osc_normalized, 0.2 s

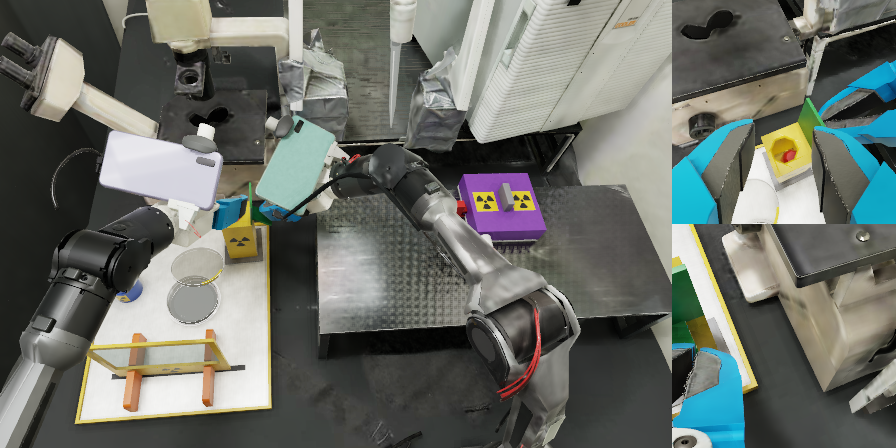R 470 31 125, 35 59 -73, 87 -50 0, 0. L 451 98 201, 70 -30 -65, -40 -92 0, 45. Camera -3 10 856, 50 -12 -86, -14 -99 6

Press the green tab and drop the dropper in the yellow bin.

[0.000, 0.000, 0.000, 0.000, 0.000, 0.000, 1.00, 0.003, 0.002, 0.003, -0.006, 0.003, 0.001, 0.38]
